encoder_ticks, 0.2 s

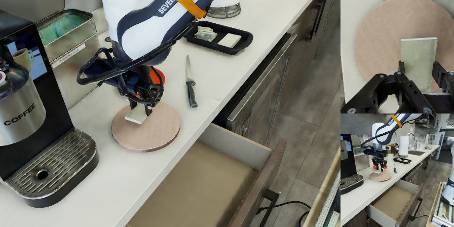R joints 29 16 -12 -120 4 136 98, 552 181 256, -1 0 -100, 99 11 -1, 44. Camera 108 590 790, 47 -56 -68, -79 -61 -5
2382,2226,1915,686,2091,3593,3168,44

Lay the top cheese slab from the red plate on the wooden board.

2396,2224,1912,649,2087,3630,3220,5
